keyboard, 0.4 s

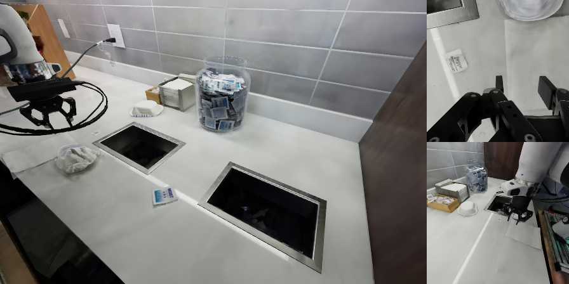R -521 342 514, 0 100 -1, -68 0 -73, 46. Camera 400, 2 61 79, 100 -3 0

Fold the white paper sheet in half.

> f1 x1
